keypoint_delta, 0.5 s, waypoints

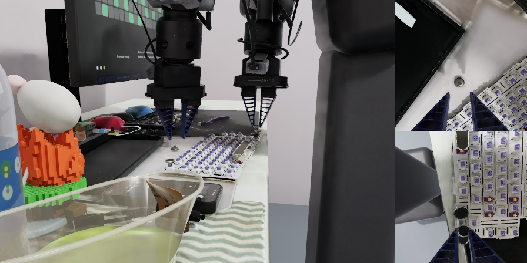R 138 141 779, -7 97 -23, -95 1 30, 15. L -44 150 694, -7 99 12, 86 0 50, 30. Camera 184, 0 20 98, 100 0 0

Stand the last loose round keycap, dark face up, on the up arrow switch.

R502515501494501502506501498 L498525501504500502496500497
